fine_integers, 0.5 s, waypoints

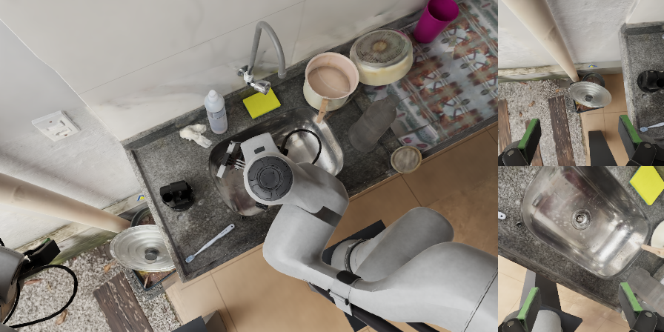R 295 -165 257, 19 -18 -96, 64 -72 26, 91. L 351 358 394, 48 1 -88, -3 -100 -3, 90. Camera 124 -13 1104, 25 -13 -96, -45 -89 0
29501,-16522,25674,27073,10312,1653,9050,35058,35812,39427,-30218,641,-7660,9031

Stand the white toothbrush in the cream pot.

26638,-585,16338,21872,16742,-2439,9050,35058,35812,39428,-30218,641,-7660,9031
